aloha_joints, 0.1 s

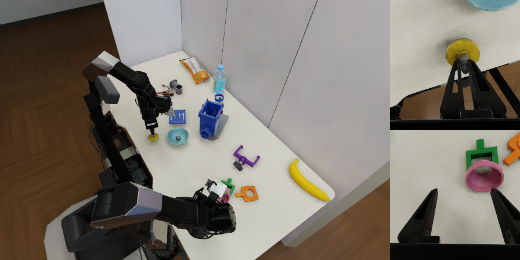R joints -31 74 -30 22 46 -42, 211 -313 70, 62 49 -61, 48 -86 -19, 74. L joints -55 109 -83 59 -9 -40, 160 65 60, -4 -15 -99, -25 -96 15, 12. Camera -15 -563 831, 34 54 -77, 85 -53 0
[-0.953, 1.911, -1.455, 1.034, -0.150, -0.701, 0.13, -0.549, 1.291, -0.524, 0.379, 0.806, -0.738, 0.75]

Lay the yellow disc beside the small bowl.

[-0.947, 1.929, -1.471, 1.085, -0.096, -0.690, 0.00, -0.563, 1.282, -0.469, 0.265, 0.767, -0.693, 0.76]
